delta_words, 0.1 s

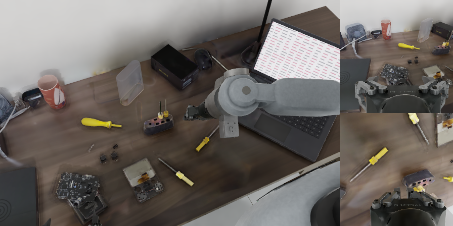R 53 888 531, -38 87 31, -92 -32 -22, 15. L -229 801 215, -14 60 79, 98 0 18, 102. Camera 971, 0 85 53, 100 0 0

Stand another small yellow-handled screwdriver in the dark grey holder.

R right 32 down 6 away 2 tipnear 16 cw 14 tipleft 5 open 1
